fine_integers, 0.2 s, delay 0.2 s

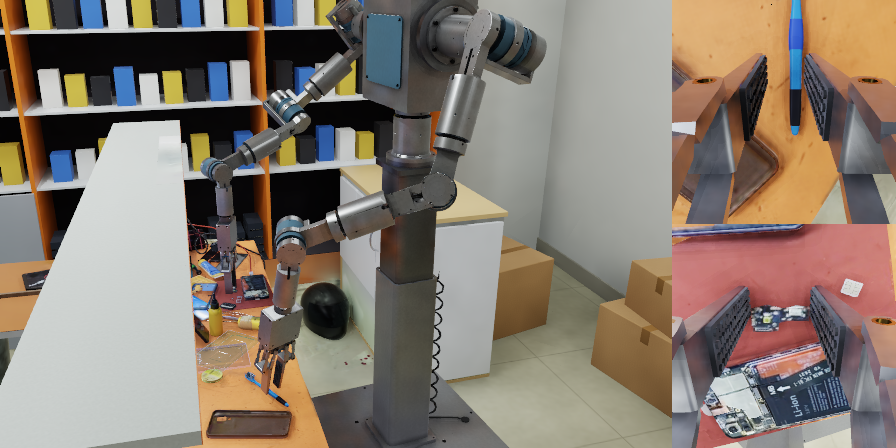R 459 -251 16, -1 0 -100, -44 -90 1, 40. L 497 330 41, 8 -24 -97, -94 -35 1, 24. Base. Camera 806 1513 863, -34 -87 -34, -93 37 0
45866,-25107,1570,30548,-7036,-154,4008,49650,32957,4131,24472,-16890,3027,2433,0,0,0

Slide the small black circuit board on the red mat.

46449,-25135,1627,30627,-6972,-86,5508,49658,32945,4138,24472,-16889,3027,2427,0,0,-2
